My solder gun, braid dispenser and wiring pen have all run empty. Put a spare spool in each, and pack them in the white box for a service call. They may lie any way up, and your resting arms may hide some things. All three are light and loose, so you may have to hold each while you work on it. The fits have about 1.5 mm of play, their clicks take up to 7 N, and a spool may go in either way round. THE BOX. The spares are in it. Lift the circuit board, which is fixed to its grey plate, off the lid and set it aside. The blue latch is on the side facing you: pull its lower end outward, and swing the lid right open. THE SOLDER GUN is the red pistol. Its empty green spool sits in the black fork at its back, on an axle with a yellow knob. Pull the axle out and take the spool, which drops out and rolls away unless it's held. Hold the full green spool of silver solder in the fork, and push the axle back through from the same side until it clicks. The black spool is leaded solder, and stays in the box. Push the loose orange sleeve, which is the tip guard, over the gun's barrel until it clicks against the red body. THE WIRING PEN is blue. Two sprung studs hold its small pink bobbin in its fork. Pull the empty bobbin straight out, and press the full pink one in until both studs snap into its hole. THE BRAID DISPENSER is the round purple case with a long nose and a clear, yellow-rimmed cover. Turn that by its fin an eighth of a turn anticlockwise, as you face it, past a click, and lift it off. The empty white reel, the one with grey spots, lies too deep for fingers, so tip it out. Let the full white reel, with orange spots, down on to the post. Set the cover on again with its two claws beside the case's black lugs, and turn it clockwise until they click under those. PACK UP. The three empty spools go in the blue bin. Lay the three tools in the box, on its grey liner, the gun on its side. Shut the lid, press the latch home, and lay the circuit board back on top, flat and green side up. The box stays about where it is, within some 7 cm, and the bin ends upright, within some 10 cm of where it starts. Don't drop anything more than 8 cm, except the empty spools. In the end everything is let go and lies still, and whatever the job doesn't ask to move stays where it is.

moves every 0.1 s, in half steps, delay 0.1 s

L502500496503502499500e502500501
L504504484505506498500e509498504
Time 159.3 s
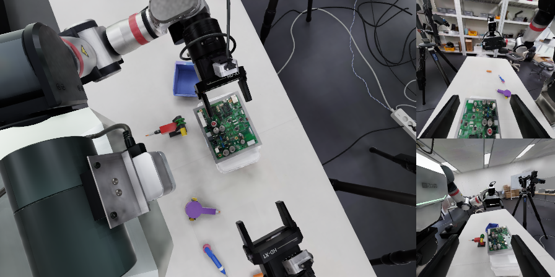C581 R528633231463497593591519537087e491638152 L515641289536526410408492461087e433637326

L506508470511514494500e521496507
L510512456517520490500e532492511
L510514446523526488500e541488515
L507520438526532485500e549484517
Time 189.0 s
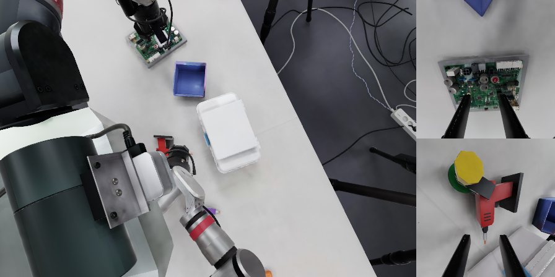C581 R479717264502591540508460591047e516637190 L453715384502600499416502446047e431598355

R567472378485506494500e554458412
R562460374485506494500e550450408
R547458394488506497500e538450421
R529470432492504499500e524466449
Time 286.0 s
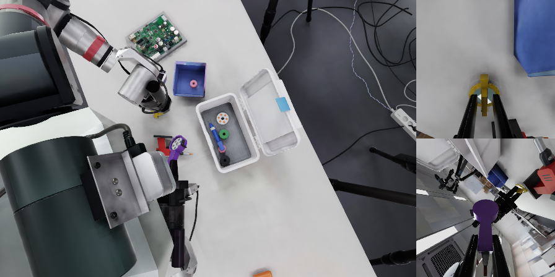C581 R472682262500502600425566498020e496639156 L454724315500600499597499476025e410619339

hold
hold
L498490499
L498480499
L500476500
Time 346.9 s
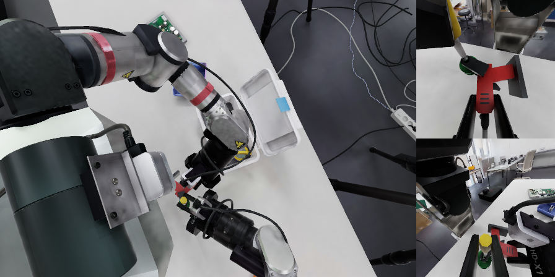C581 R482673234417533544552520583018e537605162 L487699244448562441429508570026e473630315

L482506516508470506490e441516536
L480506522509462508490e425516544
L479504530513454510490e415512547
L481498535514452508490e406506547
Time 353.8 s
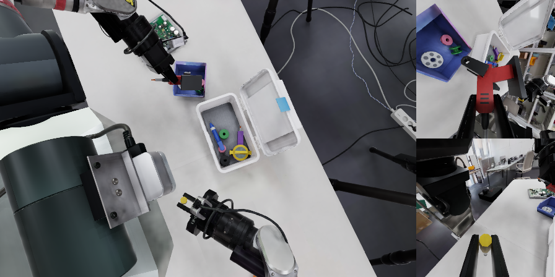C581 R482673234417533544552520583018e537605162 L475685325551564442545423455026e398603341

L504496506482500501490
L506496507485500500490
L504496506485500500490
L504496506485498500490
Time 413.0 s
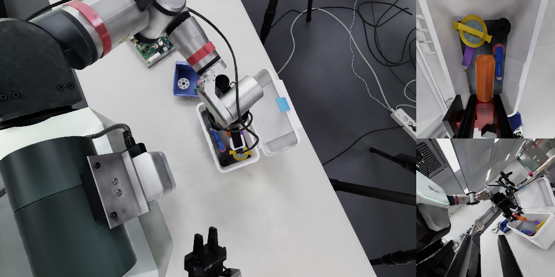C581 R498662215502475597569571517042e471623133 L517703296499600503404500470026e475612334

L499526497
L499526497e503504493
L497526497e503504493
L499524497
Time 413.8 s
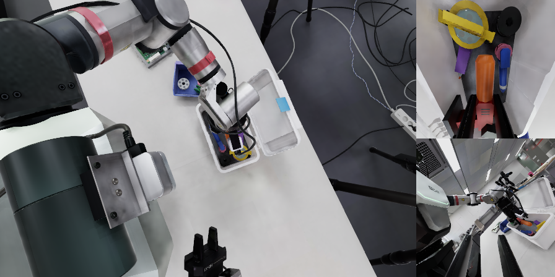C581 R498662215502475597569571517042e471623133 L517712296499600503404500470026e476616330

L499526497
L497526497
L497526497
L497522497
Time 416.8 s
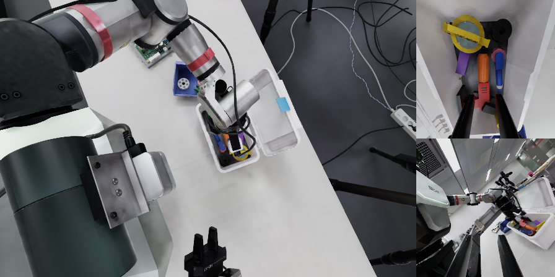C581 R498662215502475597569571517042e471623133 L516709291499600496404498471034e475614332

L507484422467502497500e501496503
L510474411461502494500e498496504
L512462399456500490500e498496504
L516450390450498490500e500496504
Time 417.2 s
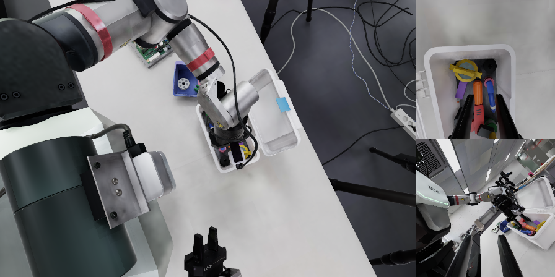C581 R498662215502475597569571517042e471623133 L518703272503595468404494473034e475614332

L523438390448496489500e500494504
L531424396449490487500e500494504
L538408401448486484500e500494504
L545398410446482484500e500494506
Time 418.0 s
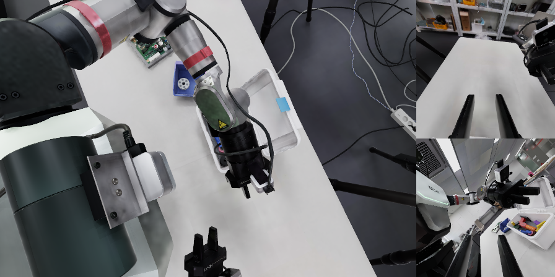C581 R498662215502475597569571517042e471623133 L537664236537543418412490454034e475611334

L570408504465460490500e500494506
L568420518471460492500e498494506
L565434532476458494500e498494504
L560448543479458498500e500494504
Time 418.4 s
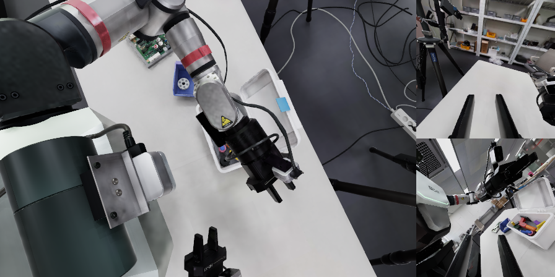C581 R498662215502475597569571517042e471623133 L552647240564522426429482432034e475610335

L551462548485460500500e500494504
L542476550490462502500e498494504
L533486551493466506500e498496504
L527492548495470507500e498496504
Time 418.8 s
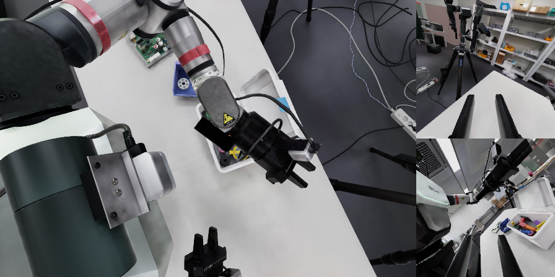C581 R498662215502475597569571517042e471623133 L561642251582518446451474417034e475609336

L521496544498474506500e499496502
L514500534500480504500e499496502
L509502525498486504500e499498502
L505500513499492502500e499498502
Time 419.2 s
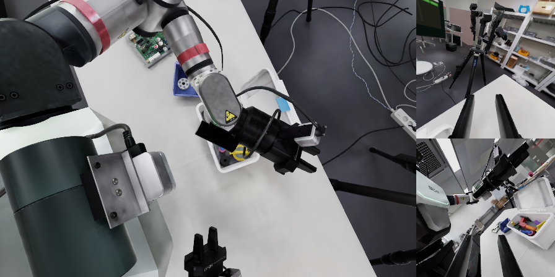C581 R498662215502475597569571517042e471623133 L564642258589521459465472411034e475609336

L502500505e500498500
hold
hold
hold
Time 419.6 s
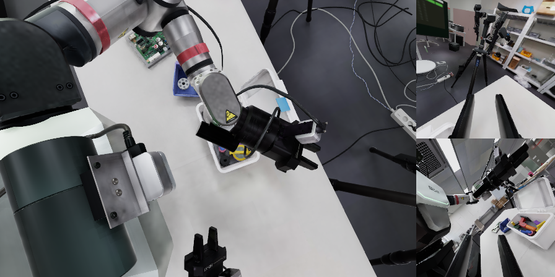C581 R498662215502475597569571517042e471623133 L565642259589521460466472410034e475609336

hold
L500502504499498502500e499498502
L503506523500488504500e499498502
L506514548502476510500e498496504
L504526567506468518500e500494504
L494536580510462524500e500492504
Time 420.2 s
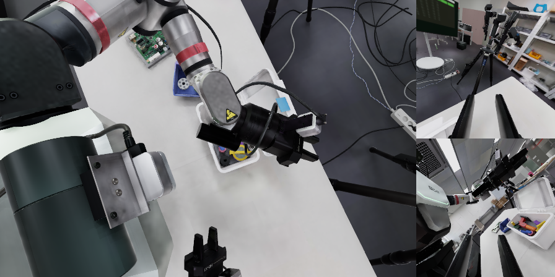C581 R498662215502475597569571517042e471623133 L566645268592529475483471406034e475608337

L482544588514458528500e500492504
L466548590517460531500e500492504
L451550586518464534500e500492506
L441548577520468535500e498492504
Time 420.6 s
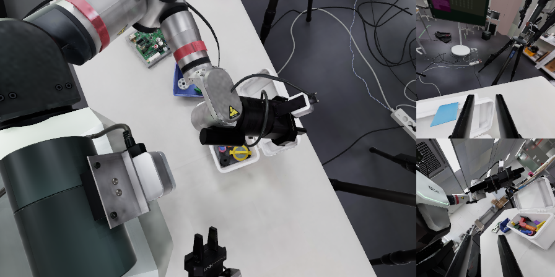C581 R498662215502475597569571517042e471623133 L559655287586551507518483403034e475607338

L440540564521476533500e501494503
L449528548517484527500e498496504
L468516530508490517500e498496504
L489506511502496505500e499498502
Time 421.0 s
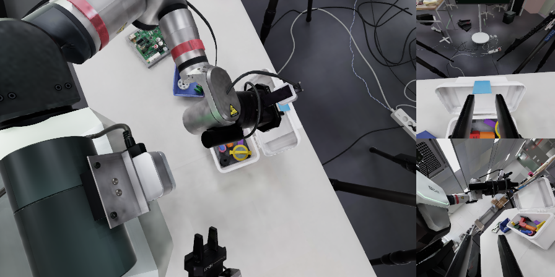C581 R498662215502475597569571517042e471623133 L548662298572564525533500405034e475606338

hold
hold
hold
hold
L504502502500500500524
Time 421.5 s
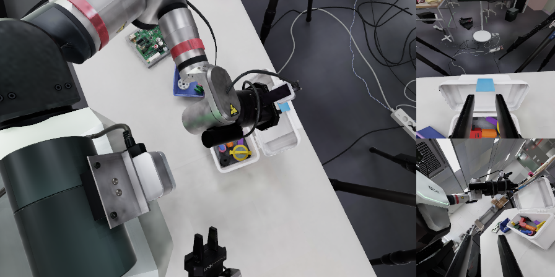C581 R498662215502475597569571517042e471623133 L548662298572564525533500406034e475605338

L506506500500500500524
L508508501500500500514
L508510501
L508510501
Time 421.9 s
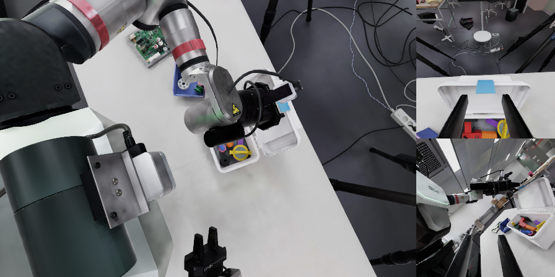C581 R498662215502475597569571517042e471623133 L550663299572564526534500406058e475606338

L506510500
L506510500
L508510501
L506510500
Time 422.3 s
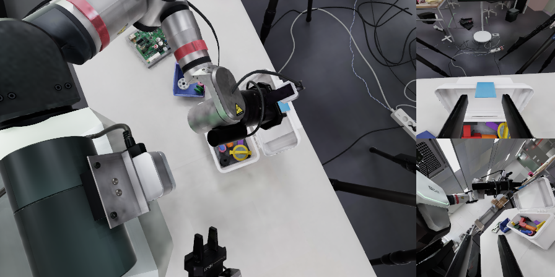C581 R498662215502475597569571517042e471623133 L551665299572564526534500406058e475606337

L506510502
L506508502
L504508502
L504508500
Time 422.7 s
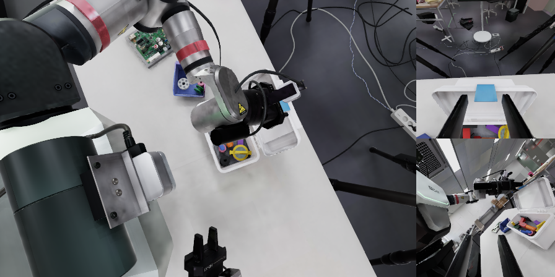C581 R498662215502475597569571517042e471623133 L553666300572564526534500406058e476606337

L504510500
L504508500
L504508502
L504508502
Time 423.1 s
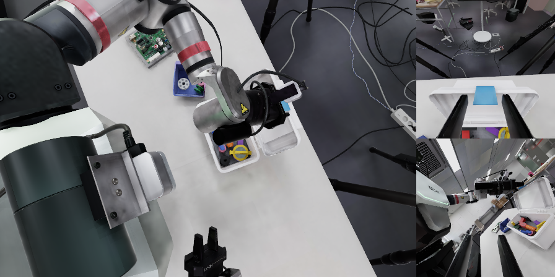C581 R498662215502475597569571517042e471623133 L554667300572564526534500406058e476607336

L502508501
L503508499
L503508499
L504508500
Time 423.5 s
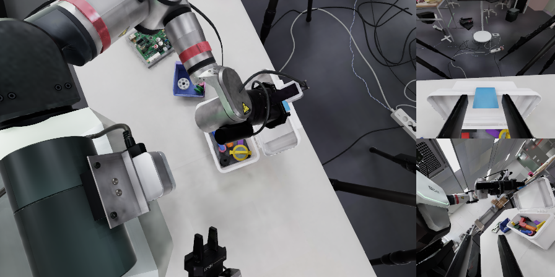C581 R498662215502475597569571517042e471623133 L555668301572564526534500406058e476607336

L502506501500502500495
L498504499500502500495
L497504501499500502495
L497504501499500502495
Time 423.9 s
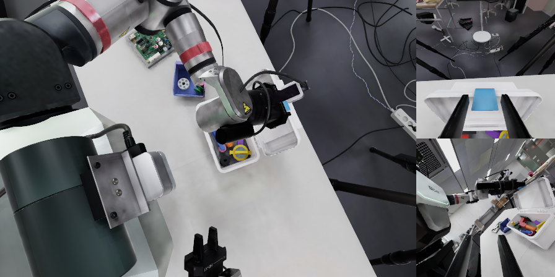C581 R498662215502475597569571517042e471623133 L556668300573564525533500406053e476607336

L498504499500500500495
L500502500500500500495
L500502500500500500495
L498502499499500502495
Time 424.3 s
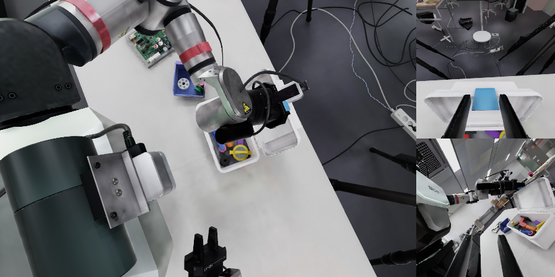C581 R498662215502475597569571517042e471623133 L556669301573564525533500406046e476607336

L498500499500500500495
L500500500500500500495
L500500500500500500495
L500500500500500500495
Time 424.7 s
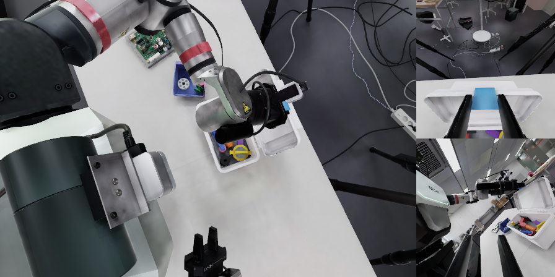C581 R498662215502475597569571517042e471623133 L555669300572564525533500405043e476607336

L500500500500500500495
L500500500500500500509
hold
hold
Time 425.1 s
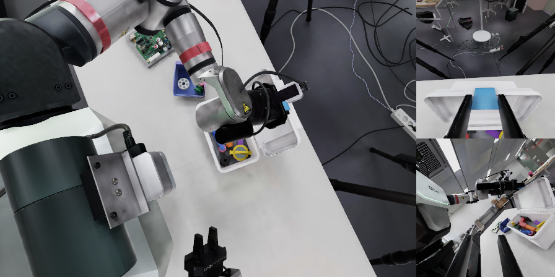C581 R498662215502475597569571517042e471623133 L555669300572564525533500405043e476607336

hold
L490496498500500504500
L479490493499500508500
L475486492496500509500
L477486492496500509500
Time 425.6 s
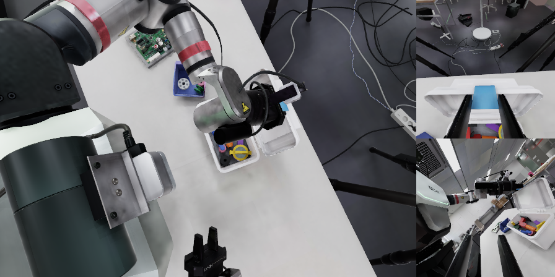C581 R498662215502475597569571517042e471623133 L552668299569568524533500406043e476606337

L477484492496500509500
L483486493497500507500
L483490493498500506500
L478490491500500506500
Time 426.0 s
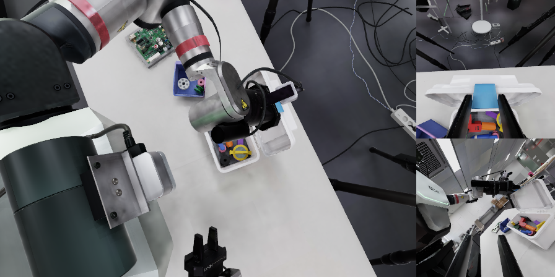C581 R498662215502475597569571517042e471623133 L547666298565573522533500406043e476604338

L473490491499500508500
L475490492496500509500
L476490490496500509500
L482490492
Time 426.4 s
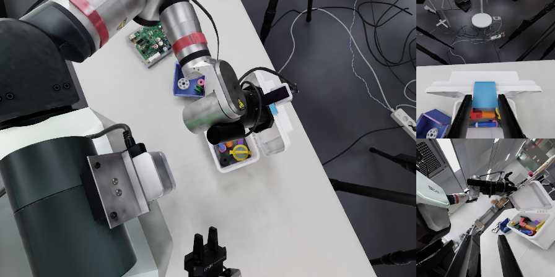C581 R498662215502475597569571517042e471623133 L541665296559578521533500406043e475603339

L482494492498500506500
L476496490497500507500
L473496491497502507500
L473496491497500507500
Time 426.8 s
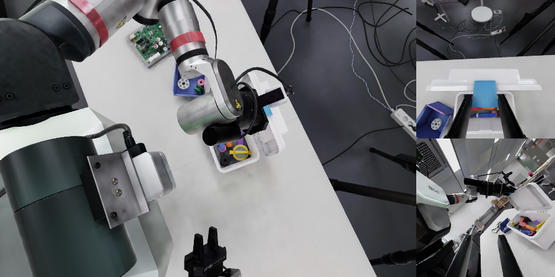C581 R498662215502475597569571517042e471623133 L536664294555581519533500406043e475602340

L475496492497500507500
L480498491
L480500491498500506500
L474504489497500507500
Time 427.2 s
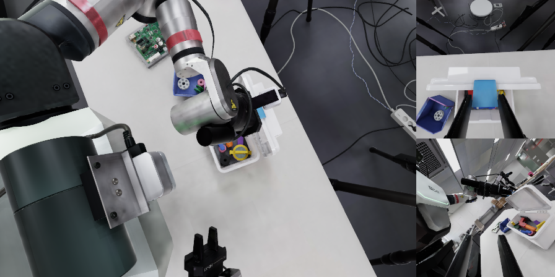C581 R498662215502475597569571517042e471623133 L532664292551584518533500406043e475602340

L472506490497500507500
L472506490498500506500
L472506490498500506500
L472508490497500507500
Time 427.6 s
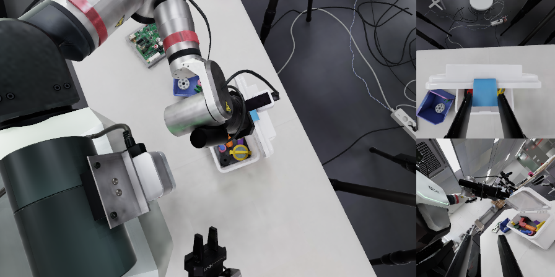C581 R498662215502475597569571517042e471623133 L526665290548586517533500406043e474602340

L473510491497500507500
L473512491500500506500
L473514491500500506500
L472516490497500507500e503498499
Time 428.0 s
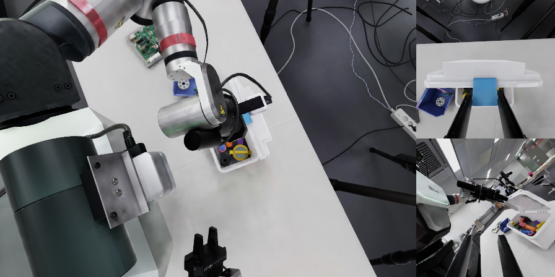C581 R498662215502475597569571517042e471623133 L521667289544588516533500406043e474603340

L472516490497500507500e503496499
L475512492500502506500
L485508494
L483510493498500504500
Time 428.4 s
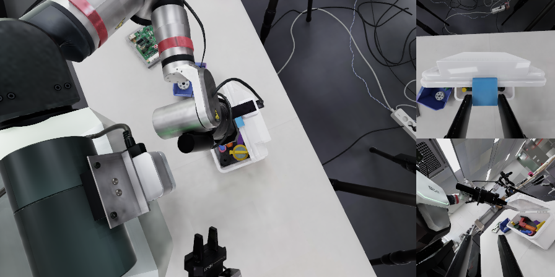C581 R498662215502475597569571517042e471623133 L517670287540590514533500406043e474604340

L479516493
L475518492498500506500
L475520492498500506500
L475520492498500506500
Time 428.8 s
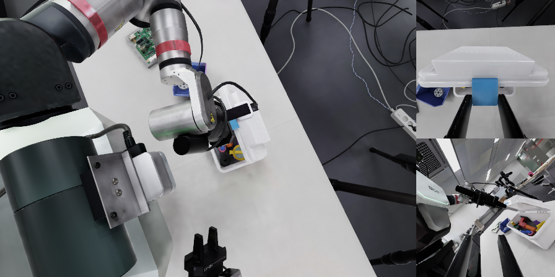C581 R498662215502475597569571517042e471623133 L512673285537592513533500406043e473605339

L477520492500502506500e503500497
L484512496e508494497
L489512495499500502500
L485518494498500504500
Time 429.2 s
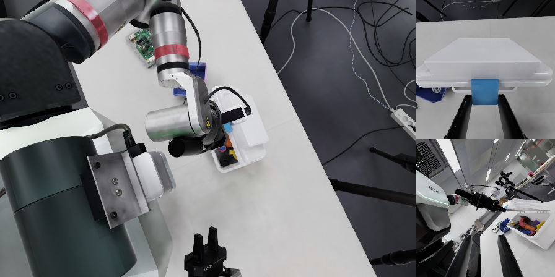C581 R498662215502475597569571517042e471623133 L509676284535593512533500406043e473607339

L481522494
L481522494498500504500
L481524494498500506500
L481524494
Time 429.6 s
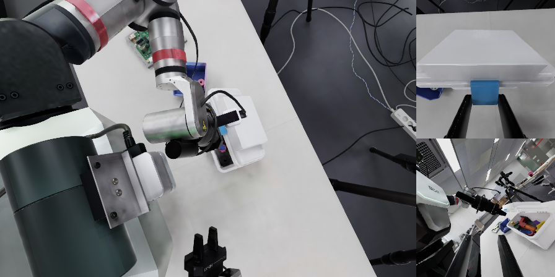C581 R498662215502475597569571517042e471623133 L505681283531594511533500406043e472609338

L489514495
L489516495498500504500
L489522495
L484526496500500504500
